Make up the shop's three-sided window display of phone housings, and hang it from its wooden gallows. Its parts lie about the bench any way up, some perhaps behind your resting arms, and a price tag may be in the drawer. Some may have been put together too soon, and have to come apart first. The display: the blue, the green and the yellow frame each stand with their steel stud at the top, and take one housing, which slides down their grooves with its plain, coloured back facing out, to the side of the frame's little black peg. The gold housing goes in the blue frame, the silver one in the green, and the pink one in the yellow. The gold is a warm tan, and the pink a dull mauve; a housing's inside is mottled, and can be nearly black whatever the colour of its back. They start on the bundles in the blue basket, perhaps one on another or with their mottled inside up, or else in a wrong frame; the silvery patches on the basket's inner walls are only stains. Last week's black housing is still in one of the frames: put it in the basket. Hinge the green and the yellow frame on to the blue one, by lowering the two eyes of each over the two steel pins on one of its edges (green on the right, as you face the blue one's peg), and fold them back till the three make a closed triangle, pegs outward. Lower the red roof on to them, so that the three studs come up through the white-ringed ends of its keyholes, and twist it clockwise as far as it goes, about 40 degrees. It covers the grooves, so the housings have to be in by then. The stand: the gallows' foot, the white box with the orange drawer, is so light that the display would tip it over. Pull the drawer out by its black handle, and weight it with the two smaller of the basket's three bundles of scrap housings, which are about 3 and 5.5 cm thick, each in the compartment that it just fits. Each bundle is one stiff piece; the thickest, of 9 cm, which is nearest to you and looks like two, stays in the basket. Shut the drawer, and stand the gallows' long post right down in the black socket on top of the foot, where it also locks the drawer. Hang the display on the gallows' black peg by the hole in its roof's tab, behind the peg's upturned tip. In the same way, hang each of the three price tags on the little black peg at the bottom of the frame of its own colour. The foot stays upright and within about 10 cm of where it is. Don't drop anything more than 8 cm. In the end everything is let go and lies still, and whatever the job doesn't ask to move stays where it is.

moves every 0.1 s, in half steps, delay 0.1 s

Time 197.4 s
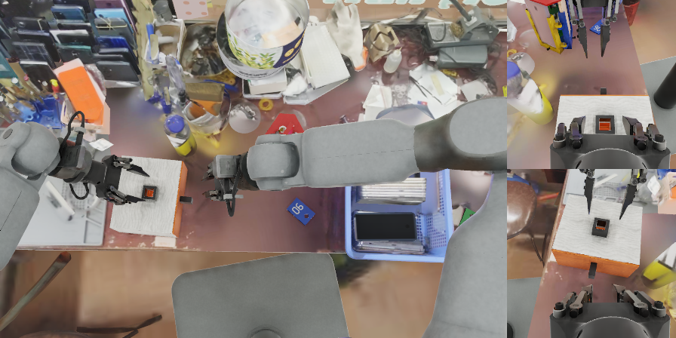C576 R470770307449586502495495600031e586656297 L440771305557582494488502401057e380683227

R484540486493512511500
R493528489495508505500
R495524493497508506500
R490522497497508510500
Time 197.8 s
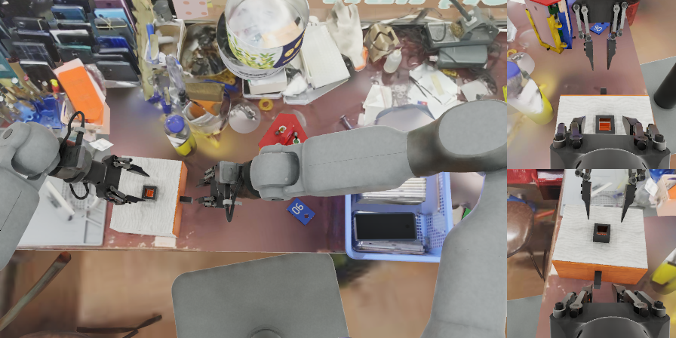C576 R466775305443582503503498600031e585661298 L440771305557582494488502401057e380683227

R495524491495508507500
R496520498495508505500
R494516497495506505500
R498514500498504504500
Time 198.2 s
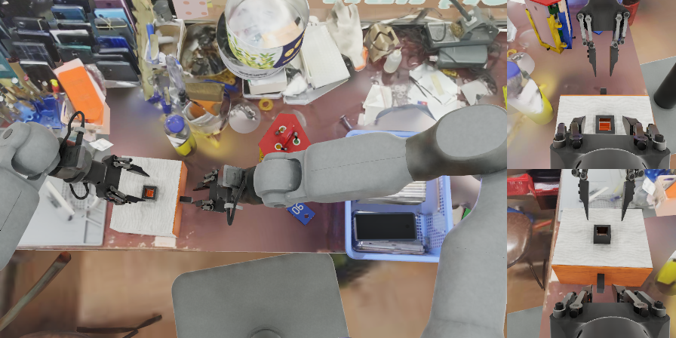C576 R465778304439579503507501600031e586665298 L440771305557582494488502401057e380683227

R498512500499504504500
R496512501499504504500
R498514500498504504500
R498510502
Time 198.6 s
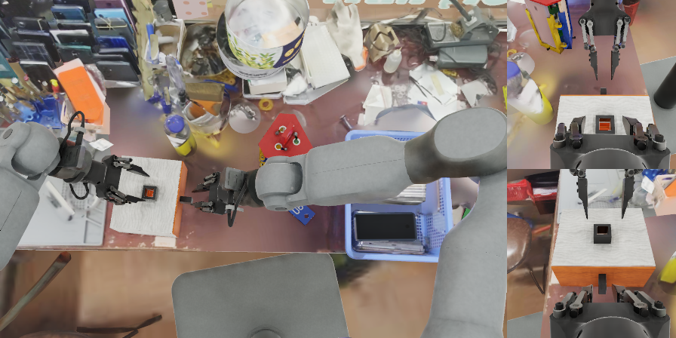C576 R464780303436577504509503600031e587668297 L440771305557582494488502401057e380683227

R500506502
hold
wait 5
R496516501 L500516498
R492530503 L501528496
